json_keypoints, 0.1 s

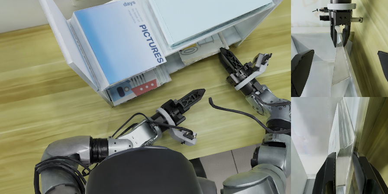R 318 -250 72, 91 42 -2, -2 -1 -100, 19. L 209 -148 89, 41 -89 -18, -8 16 -98, 82. Camera 119 0 712, 18 -4 -98, -19 -98 0
{"right": {"points": [209.1, -300.7, 74.2, 318.3, -250.1, 91.7, 317.7, -250.4, 52.4]}, "left": {"points": [160.2, -41.0, 110.1, 205.0, -140.3, 38.7, 213.6, -156.3, 138.9]}}

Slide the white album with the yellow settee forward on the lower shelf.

{"right": {"points": [209.2, -300.6, 74.2, 318.2, -250.1, 82.1, 317.9, -250.2, 62.1]}, "left": {"points": [160.1, -41.1, 110.4, 205.1, -140.3, 38.8, 213.7, -156.4, 138.9]}}
